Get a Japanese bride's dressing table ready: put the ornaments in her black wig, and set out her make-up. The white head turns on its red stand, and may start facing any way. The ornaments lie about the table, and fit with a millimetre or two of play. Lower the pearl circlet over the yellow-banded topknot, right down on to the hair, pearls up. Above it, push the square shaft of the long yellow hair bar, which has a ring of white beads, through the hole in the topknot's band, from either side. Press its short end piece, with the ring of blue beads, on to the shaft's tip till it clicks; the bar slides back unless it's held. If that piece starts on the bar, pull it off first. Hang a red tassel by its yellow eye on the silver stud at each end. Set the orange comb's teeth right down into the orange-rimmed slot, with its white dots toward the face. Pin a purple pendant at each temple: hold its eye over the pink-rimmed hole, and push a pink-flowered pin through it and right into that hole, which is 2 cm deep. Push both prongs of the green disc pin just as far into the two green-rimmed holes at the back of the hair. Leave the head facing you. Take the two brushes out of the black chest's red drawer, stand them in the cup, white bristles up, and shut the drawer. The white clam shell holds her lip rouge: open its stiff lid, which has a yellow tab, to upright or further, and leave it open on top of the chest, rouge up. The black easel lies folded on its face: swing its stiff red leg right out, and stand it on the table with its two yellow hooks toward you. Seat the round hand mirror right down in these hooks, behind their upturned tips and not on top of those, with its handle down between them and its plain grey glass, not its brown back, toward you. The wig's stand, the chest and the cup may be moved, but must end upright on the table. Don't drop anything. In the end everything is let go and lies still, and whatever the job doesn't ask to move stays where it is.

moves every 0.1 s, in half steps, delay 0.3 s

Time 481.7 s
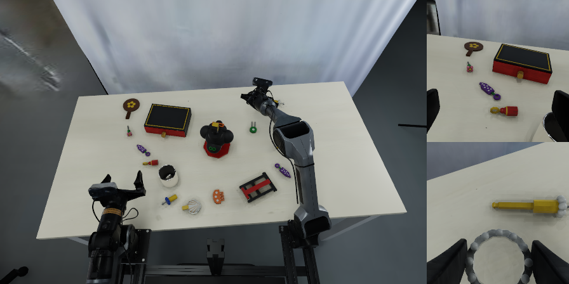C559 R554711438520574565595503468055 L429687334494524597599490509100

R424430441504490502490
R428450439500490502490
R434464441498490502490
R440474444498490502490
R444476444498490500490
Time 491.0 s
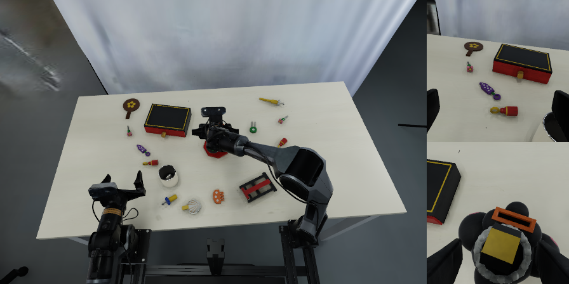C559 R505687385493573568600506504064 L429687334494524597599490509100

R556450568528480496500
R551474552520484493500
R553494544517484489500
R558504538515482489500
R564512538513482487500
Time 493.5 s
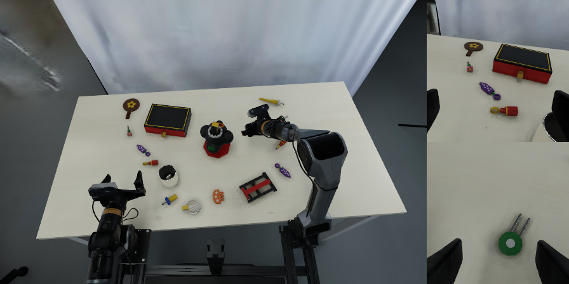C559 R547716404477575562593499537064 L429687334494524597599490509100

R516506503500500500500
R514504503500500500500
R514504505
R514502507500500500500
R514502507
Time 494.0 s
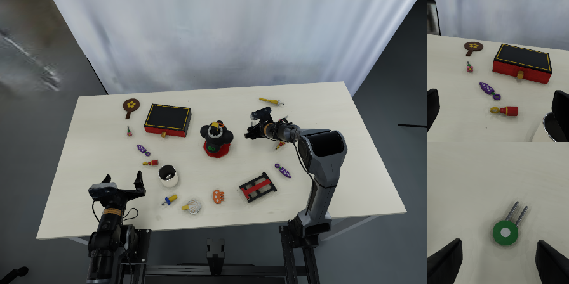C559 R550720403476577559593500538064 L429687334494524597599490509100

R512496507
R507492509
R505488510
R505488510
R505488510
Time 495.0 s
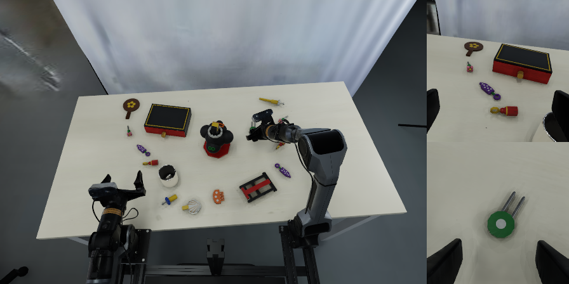C559 R552723402476578558593500538064 L429687334494524597599490509100

R500492506
R500492504
R500494504
R500496502
hold
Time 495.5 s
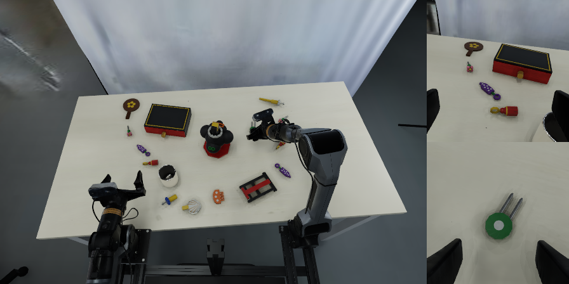C559 R552722403476578558593500538064 L429687334494524597599490509100

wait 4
R493510510500498500493
R489522517500498500493
R484534527500498500493
R482546529
R480546527
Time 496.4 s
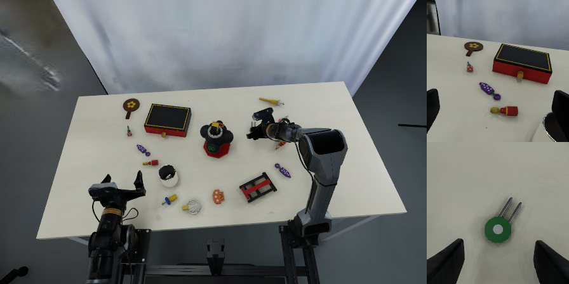C559 R552722404476577559593500538059 L429687334494524597599490509100

R480542525
R481536515496496500500
R481532507496496502500
R484524499496496502500
R486520495496496500500
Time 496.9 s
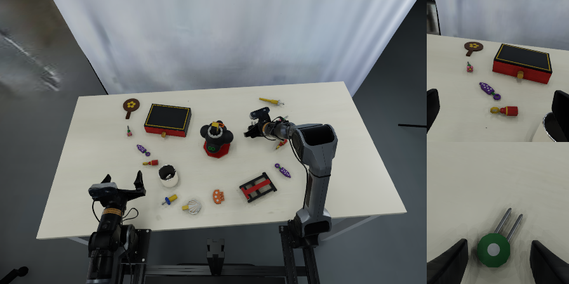C559 R550729411476577559593500537054 L429687334494524597599490509100

R488516493
R489514491494496500500
R491514491494496500489
R491514491494498500489
R493514491494498500472
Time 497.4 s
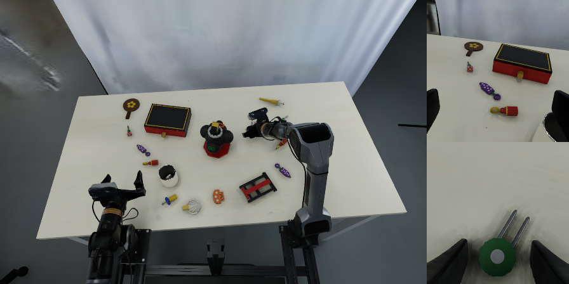C559 R549731411475577558592501538054 L429687334494524597599490509100

R495516492494498500477
R495516490494498500489
R495516490494498498490
R500492498500500498490
R505468508506502496490
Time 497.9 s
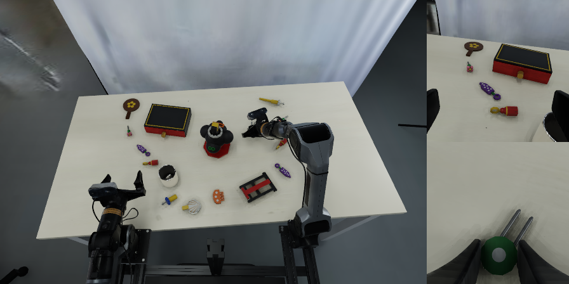C559 R548731411474578557592503539031 L429687334494524597599490509100

R506454506506502496490
R506450502
R506470500
R506488500
R508500501
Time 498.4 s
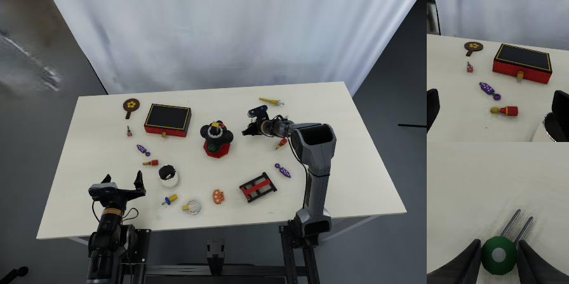C559 R547726412473577558592502539031 L429687334494524597599490509100

R508500503
R506500502
R506500502
hold
hold
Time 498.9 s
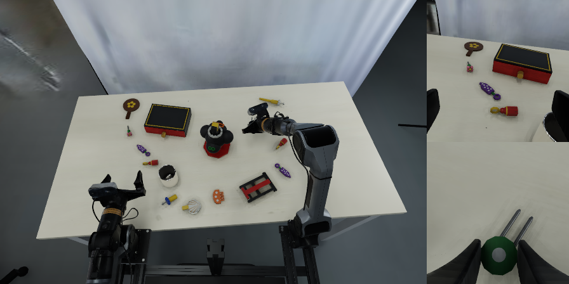C559 R547723411473577558592502540031 L429687334494524597599490509100

hold
hold
hold
R487478491504504500490
R471454484508506499490
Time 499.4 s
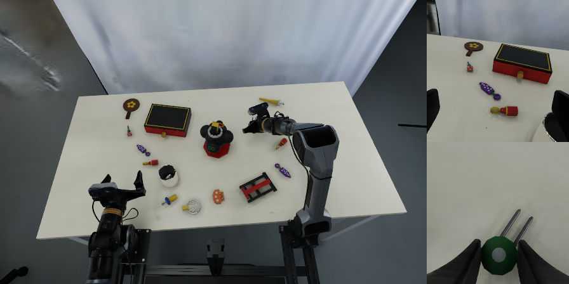C559 R548723412474577559592501539031 L429687334494524597599490509100

R456430465510510499490
R448420446510512501490
R446422432506516504490
R449424426502518506490
R445434424493518510490
R441442422487518511490
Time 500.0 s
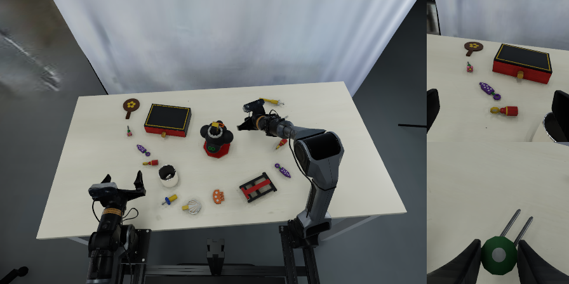C559 R540707407479570568594497533031 L429687334494524597599490509100

R439460424481514513490
R439468430479508513490
R442472436481504511490
R444478434479500511490
R444482432477496512490
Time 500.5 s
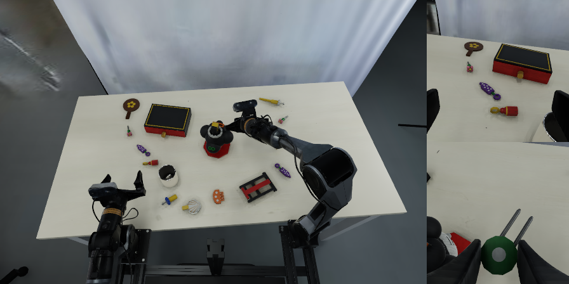C559 R528694392483573566598505521031 L429687334494524597599490509100

R443484430477494512490
R443484426477492512490
R443486424477490512490
R445486424477488510490
R445484424479486511490
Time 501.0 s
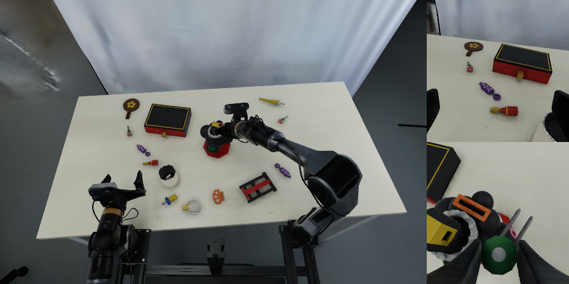C559 R519689380477580555597514519031 L429687334494524597599490509100

R447482422479484513490
R449482422479484513490
R447496430475484510490
R444510436469486508490
R454534467470492502490
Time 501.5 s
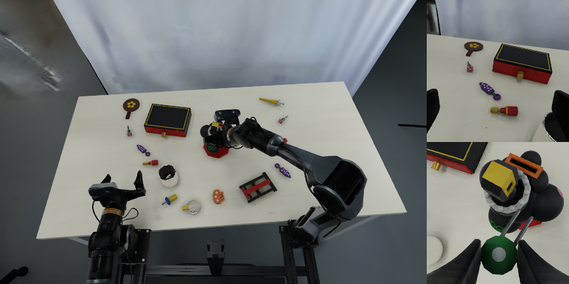C559 R507685363466586539594526524031 L429687334494524597599490509100

R464556492472496496490
R475562508476500492490
R485552513482502493490
R491542513486502495490
R491534511488502497490
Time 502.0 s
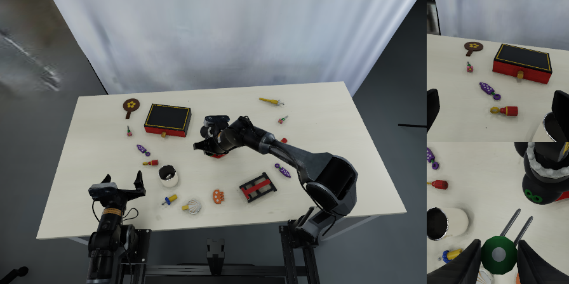C559 R500689357463590522592532523031 L429687334494524597599490509100

R493532510490502497490
R493528508492502497490
R495526508492502497490
R495526508492502497490
R495524508492500497490
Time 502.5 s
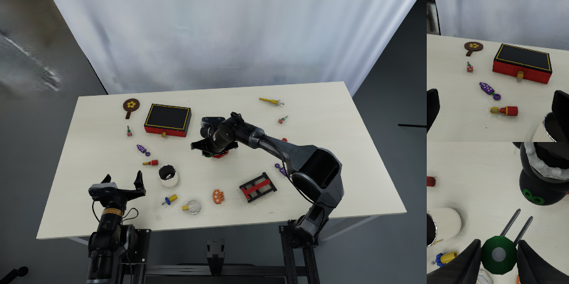C559 R498696359467593515593530519031 L429687334494524597599490509100

R495524508494500500490
R498518504
R498514502
R498510502
R498510502
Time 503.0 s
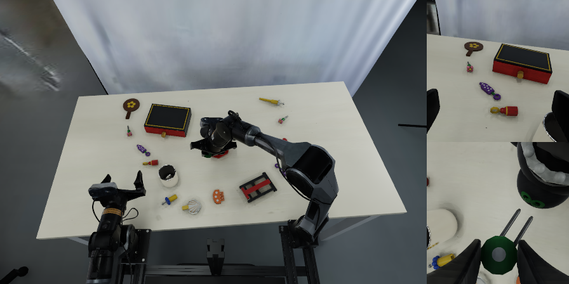C559 R498699360468594512594530517031 L429687334494524597599490509100

R498510502
R498512502
R498510502
R498506502
R498504502
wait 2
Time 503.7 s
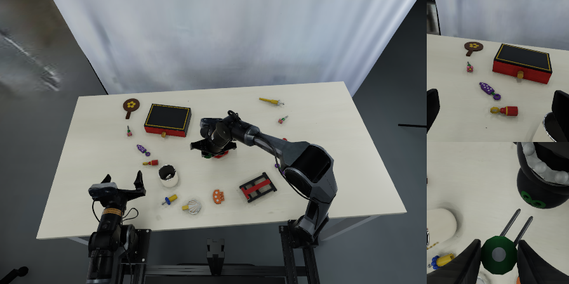C559 R497700360468594511594530517031 L429687334494524597599490509100

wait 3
R504504504
R505506510498500500490
R505508514
R503506510
R500500506
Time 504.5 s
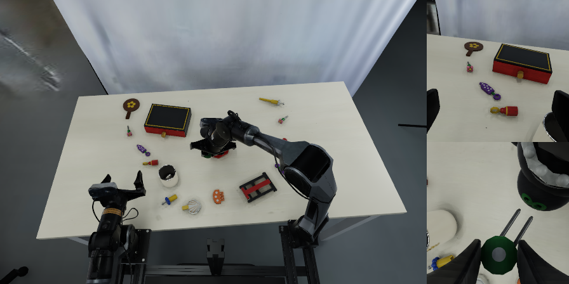C559 R497701361468594511594530517031 L429687334494524597599490509100

R498496504
R496496504
R498494504
R498494504
R498494502
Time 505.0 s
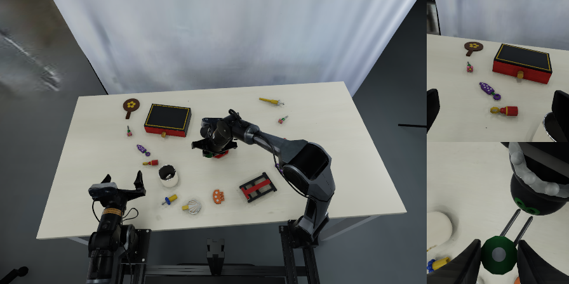C559 R498702362468594510594530516031 L429687334494524597599490509100

R496494502
R496494502
R498496502
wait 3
R500502502
R502504504
R503506508
R505510512
R505512516
R503512518
R503508514
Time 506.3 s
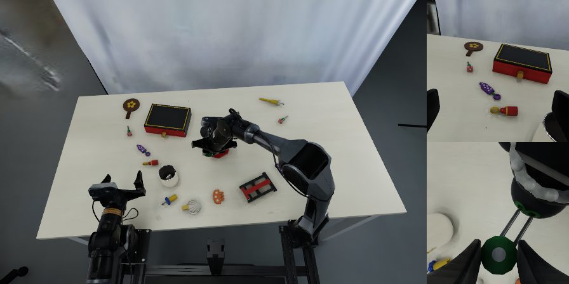C559 R498702363468594510594530517031 L429687334494524597599490509100

R503508512
R503508514
R503508514
R503508514
R501506508
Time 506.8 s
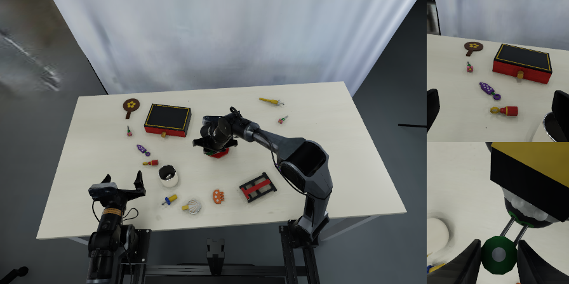C559 R499704366468594510594530517031 L429687334494524597599490509100

R500504506
R500502504
hold
hold
hold
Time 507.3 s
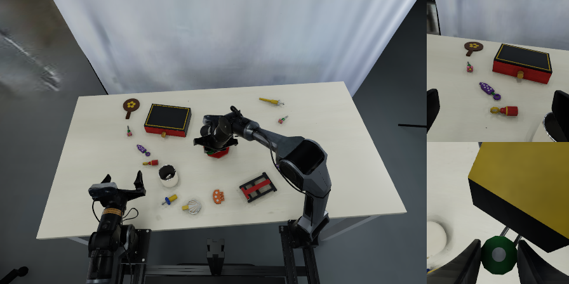C559 R499705367468594510594530517031 L429687334494524597599490509100

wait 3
R500500502500500500505
hold
R500500500500500500514
hold
R504490498
R509480493500500500496
R517466491500494500500
R525452488500490502500
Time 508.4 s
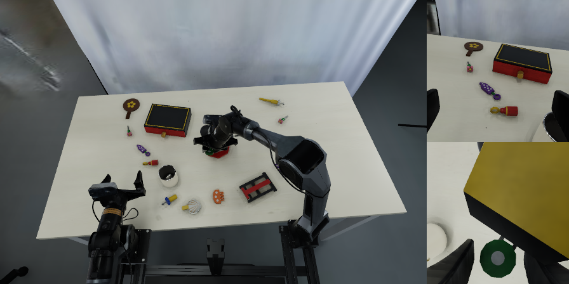C559 R499705368467594511594531516044 L429687334494524597599490509100

R533452490504478504500
R535456492508470507500
R536466494511462509500
R539476491513458509500
R537478490515458509505
